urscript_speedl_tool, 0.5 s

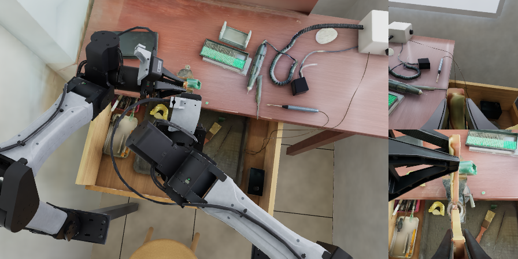R -31 653 160, 0 72 70, 99 11 -11, 9. L -32 652 239, 98 17 -9, -7 -13 -99, 17. Camera 871, 0 98 20, 100 0 0

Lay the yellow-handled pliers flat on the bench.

speedl(in_tool([0.004, -0.003, -0.004, -0.02, 0.02, -0.02]), a=5) # right
rq_move(129) # right
speedl(in_tool([-0.011, -0.012, -0.005, 0.01, 0.00, -0.02]), a=5) # left
rq_move(255) # left
